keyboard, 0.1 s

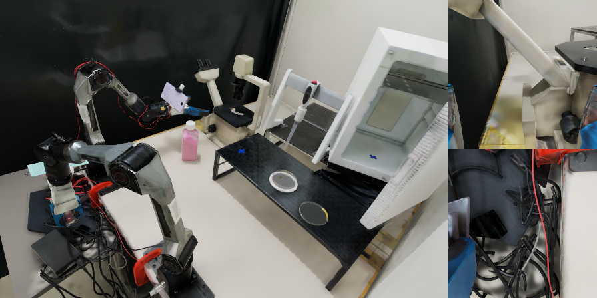R -419 739 530, -17 98 12, 77 5 63, 28. L -51 614 1151, 72 10 69, 68 9 -73, 139. Camera 855, 7 60 79, 99 -12 0

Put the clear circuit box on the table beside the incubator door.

R> f1 x28
